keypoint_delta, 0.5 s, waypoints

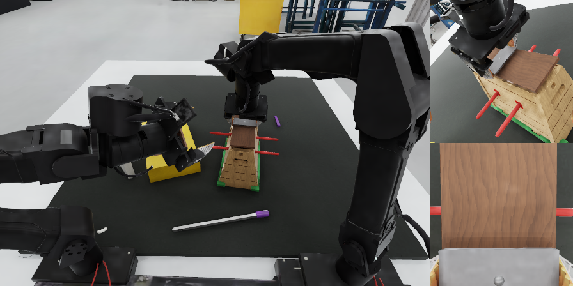R 85 389 548, 6 93 37, 99 0 -16, 64. L -37 297 398, 70 26 67, 50 48 -72, 90. Camera 563, 0 65 76, 100 0 0

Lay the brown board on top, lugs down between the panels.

R499499499539499494459499507 L501499501502503494498501502
